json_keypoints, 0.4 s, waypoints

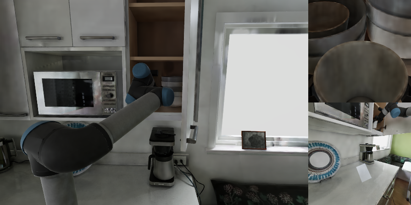R 615 -180 652, 84 -21 -50, -24 -97 0, 72. Camera -419 -169 803, 98 -1 -19, -1 -100 0
{"arm": {"points": [514.4, -154.8, 711.9, 626.4, -135.7, 651.9, 603.9, -224.9, 652.0]}}

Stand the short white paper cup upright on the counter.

{"arm": {"points": [373.9, -130.5, 708.9, 486.7, -118.9, 648.4, 458.0, -206.3, 648.0]}}
